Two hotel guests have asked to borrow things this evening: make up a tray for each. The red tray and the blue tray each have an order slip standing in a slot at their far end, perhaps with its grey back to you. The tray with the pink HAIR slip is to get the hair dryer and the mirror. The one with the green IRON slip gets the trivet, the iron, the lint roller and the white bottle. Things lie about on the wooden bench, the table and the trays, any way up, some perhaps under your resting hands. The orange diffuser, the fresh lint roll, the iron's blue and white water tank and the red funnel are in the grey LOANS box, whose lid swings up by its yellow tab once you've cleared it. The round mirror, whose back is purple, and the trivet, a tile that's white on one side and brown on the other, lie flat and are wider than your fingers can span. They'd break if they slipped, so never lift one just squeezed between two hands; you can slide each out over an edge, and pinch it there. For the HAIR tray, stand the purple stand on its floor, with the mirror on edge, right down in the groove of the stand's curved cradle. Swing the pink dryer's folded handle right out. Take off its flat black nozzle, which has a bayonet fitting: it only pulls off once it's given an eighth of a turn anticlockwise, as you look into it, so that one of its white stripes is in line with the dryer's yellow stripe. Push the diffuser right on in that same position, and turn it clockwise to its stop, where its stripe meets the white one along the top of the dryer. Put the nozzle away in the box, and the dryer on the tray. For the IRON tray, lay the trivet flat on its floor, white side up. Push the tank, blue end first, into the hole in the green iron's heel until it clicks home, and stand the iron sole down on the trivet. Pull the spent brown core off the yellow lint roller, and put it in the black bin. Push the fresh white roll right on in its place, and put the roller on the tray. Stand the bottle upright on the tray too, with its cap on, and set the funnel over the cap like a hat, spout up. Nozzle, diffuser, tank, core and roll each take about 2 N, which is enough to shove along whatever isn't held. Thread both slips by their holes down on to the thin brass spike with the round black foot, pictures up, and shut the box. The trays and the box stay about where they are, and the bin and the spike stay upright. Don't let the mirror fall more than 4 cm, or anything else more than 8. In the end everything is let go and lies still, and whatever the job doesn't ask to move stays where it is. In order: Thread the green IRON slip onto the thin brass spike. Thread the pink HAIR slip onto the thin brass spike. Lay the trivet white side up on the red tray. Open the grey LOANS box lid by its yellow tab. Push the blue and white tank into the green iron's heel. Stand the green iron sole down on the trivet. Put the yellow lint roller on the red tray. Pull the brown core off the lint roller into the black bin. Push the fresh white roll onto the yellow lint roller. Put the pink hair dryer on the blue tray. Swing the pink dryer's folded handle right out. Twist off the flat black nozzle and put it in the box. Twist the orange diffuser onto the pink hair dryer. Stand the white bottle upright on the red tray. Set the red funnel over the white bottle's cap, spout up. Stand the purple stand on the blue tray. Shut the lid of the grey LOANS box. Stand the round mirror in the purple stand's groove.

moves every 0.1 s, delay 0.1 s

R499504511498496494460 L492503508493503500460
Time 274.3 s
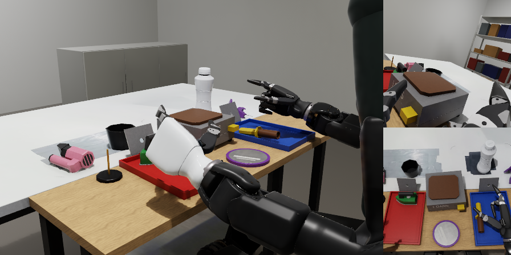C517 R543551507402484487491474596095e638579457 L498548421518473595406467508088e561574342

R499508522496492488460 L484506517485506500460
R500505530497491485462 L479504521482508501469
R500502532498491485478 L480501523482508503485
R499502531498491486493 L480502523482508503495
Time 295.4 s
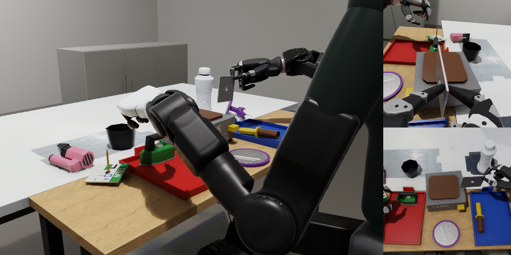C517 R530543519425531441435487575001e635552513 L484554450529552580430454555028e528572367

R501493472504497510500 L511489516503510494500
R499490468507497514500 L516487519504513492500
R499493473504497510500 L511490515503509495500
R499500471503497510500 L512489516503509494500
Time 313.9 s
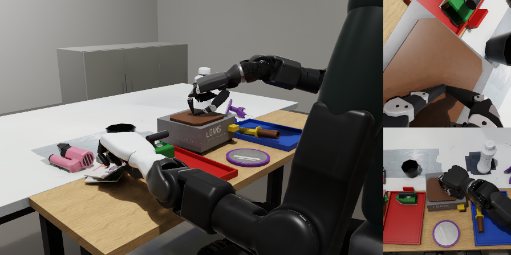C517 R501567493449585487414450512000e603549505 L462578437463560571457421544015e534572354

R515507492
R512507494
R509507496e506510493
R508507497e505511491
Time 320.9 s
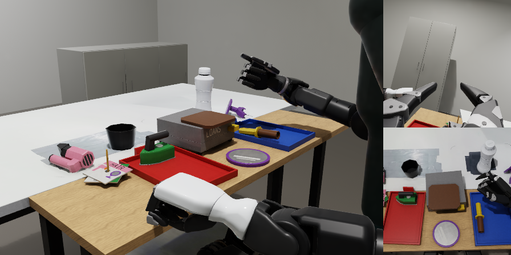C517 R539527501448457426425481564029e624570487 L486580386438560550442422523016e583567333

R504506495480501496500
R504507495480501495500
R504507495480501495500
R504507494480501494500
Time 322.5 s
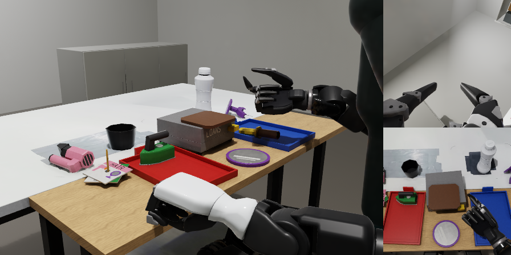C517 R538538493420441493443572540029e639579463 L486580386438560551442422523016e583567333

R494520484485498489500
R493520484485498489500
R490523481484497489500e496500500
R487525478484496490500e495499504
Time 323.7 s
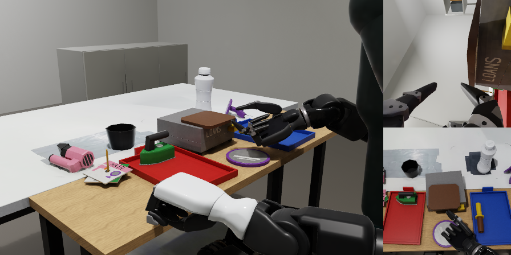C517 R527562479406468507468595503030e637579464 L486580386438560551442422523016e583567333

R498511499e504497514
R498510500500499499500
R499510501
R499509500
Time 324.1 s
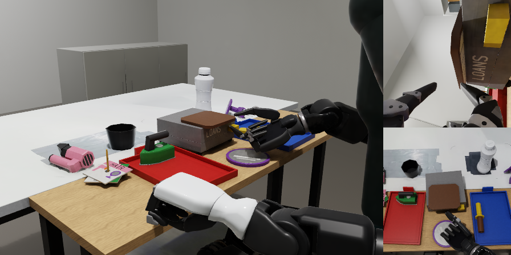C517 R526566478405468507469595502030e637578467 L486580386438560551442422523016e583567333

R499509500
R499507499e501499506
R500504499e501499506
R501502500
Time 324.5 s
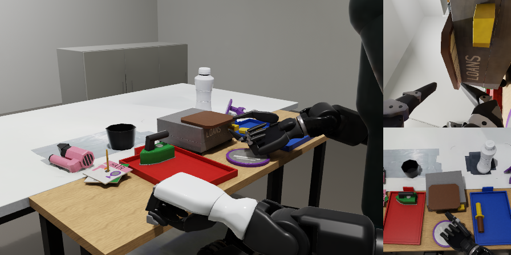C517 R526568478405469507469595502030e637578467 L486580386438560551442422523016e583567333

hold
hold
hold
hold
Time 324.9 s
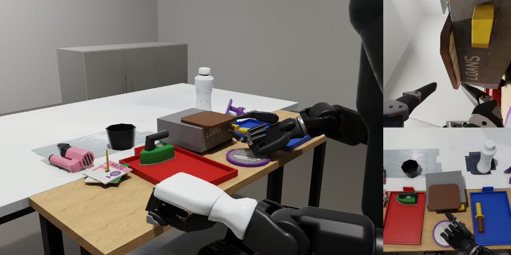C517 R526568479405469507469595502030e637578468 L486580386438560551442422523016e583567333

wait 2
R494501503
R489501505
R488499506
R489498504
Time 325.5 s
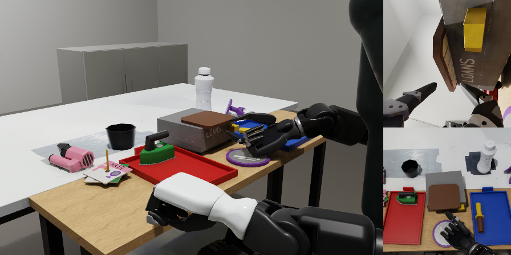C517 R524569480405470507470595502030e636577469 L486580386438560551442422523016e583567333

R493498502
R494498501
R493498502
R492498503
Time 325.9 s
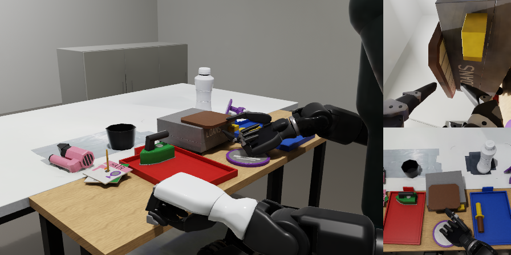C517 R522569481405470507470595502030e633577471 L486580386438560551442422523016e583567333

R491498503
R494499502
R496498500e497498505
R498499499e499499505
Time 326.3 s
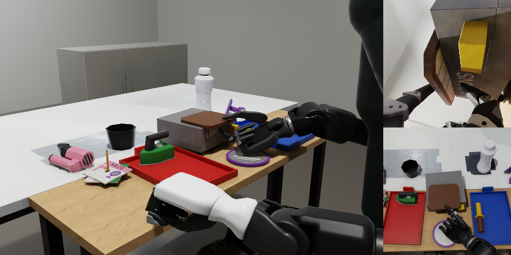C517 R519569482405469507469595502030e631577472 L486580386438560551442422523016e583567333

hold
hold
hold
R500500500500499499467
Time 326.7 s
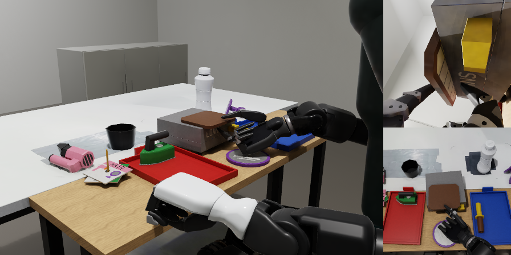C517 R519568482405469507469595502030e631576473 L486580386438560551442422523016e583567333

R500500500500499499467
R500500501500500500494
hold
hold
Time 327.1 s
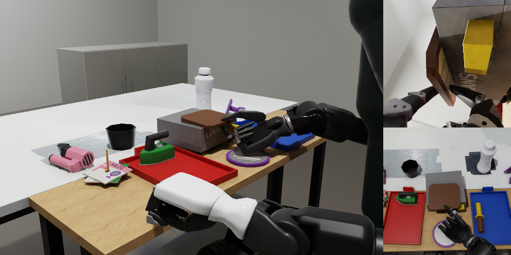C517 R519568482405469507469595502008e631576473 L486580386438560551442422523016e583567333

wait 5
R500492499
R500483500
R500471499
R499460500
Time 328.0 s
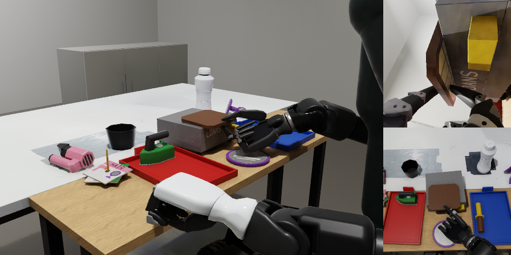C517 R519567482404472507472596501008e630576474 L486580386438560551442422523016e583567333

R498469501501500503498
R498482500501500503498
R499492500
R499494499
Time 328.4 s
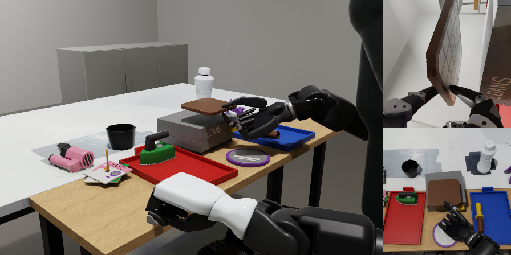C517 R519559482404471506471596502008e628575475 L486580386438560551442422523016e583567333

R499494500
R499494500
R499495500
R500497500
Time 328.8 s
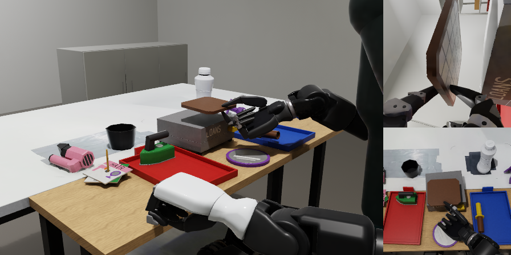C517 R519558482405471506471596501008e627575475 L486580386438560551442422523016e583567333

hold
hold
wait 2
R499483498503501501498
R498466497506503503498
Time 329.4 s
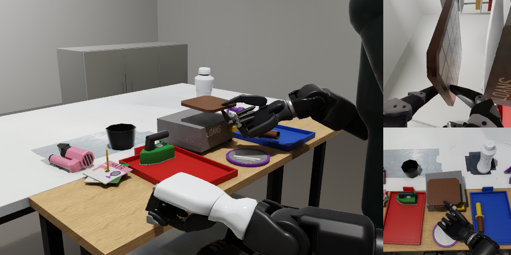C517 R519557482405471507471596502008e626575475 L486580386438560551442422523016e583567333

R495455492511505506498
R494455488515506508498
R493463485515506508498
R494469486515506507498
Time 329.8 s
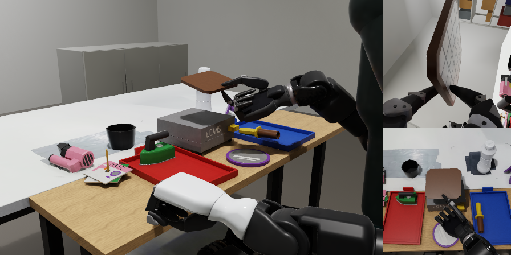C517 R518542481408463510466591522008e620574474 L486580386438560551442422523016e583567333

R494475486516506506498
R494477487516506506498e488501482
R493482488516505506498e490501482
R493486486516504505498
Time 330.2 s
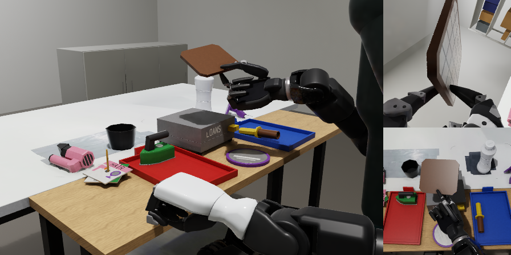C517 R517530478413451509461579548008e614574469 L486580386438560551442422523016e583567333

R494491487516505504498
R494492488517505504498
R494493489517504504498
R494493489518504504498
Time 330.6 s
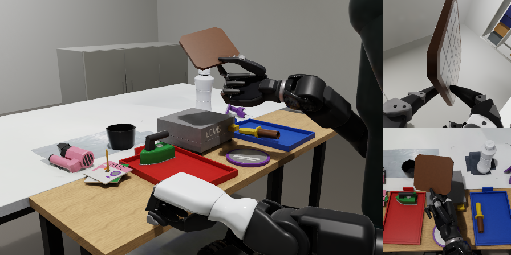C517 R515525474417444503461562568008e612574467 L486580386438560551442422523016e583567333

R494493490519504504498e496498500
R493495491519504503498e496498502
R494497492518504503498
R494496491518503503498
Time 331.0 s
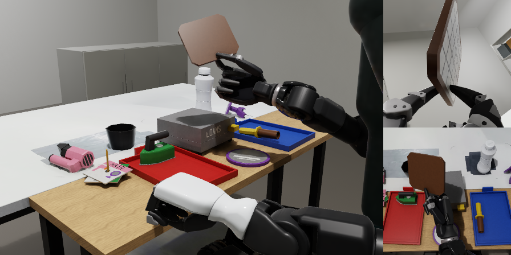C517 R514522470421439493463539584008e610573468 L486580386438560551442422523016e583567333

R494497491519503502498
R495498493520503502498
R495499493520503502498
R495500494520504501498
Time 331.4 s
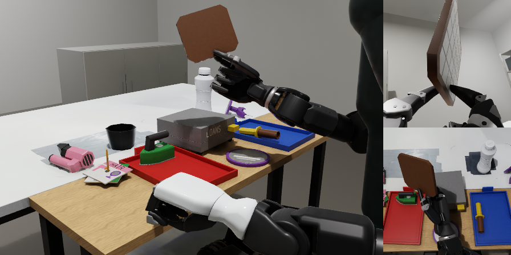C517 R512520466423439481466514593008e608571471 L486580386438560551442422523016e583567333

R495501494521503501498
R495500494521503501498
R495501496520503500498e498495512
R495501495520503500498e499495511
